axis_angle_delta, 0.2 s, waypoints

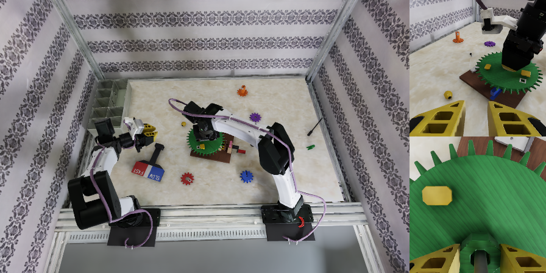R 316 15 101, 27 3 -96, 12 -99 0, 30. L 295 221 185, 46 -87 -20, -88 -47 1, 17. Camera -177 22 957, 50 0 -87, -2 -100 -1

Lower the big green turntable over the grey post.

right position: 0.0 0.0 -0.2; rotation: -0.95 0.21 -0.22 0.2; gripper: 1.8
left position: 0.0 0.0 0.0; rotation: -0.99 -0.03 -0.13 0.1; gripper: 1.7
